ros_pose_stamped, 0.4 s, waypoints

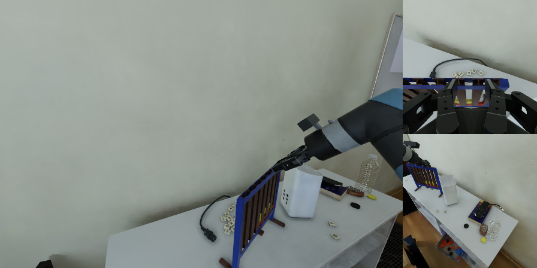R 449 131 267, 64 29 -71, 43 -90 1, 42. Camera 111 525 503, 90 -34 -28, -36 -93 0
pose: {position: {x: 0.4492, y: 0.1311, z: 0.2672}, orientation: {x: -0.901, y: -0.206, z: -0.373, w: 0.078}}
gripper: {position: 0.0417}

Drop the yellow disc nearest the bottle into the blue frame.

pose: {position: {x: 0.4254, y: 0.0258, z: 0.2688}, orientation: {x: -0.849, y: -0.407, z: -0.336, w: -0.025}}
gripper: {position: 0.0415}
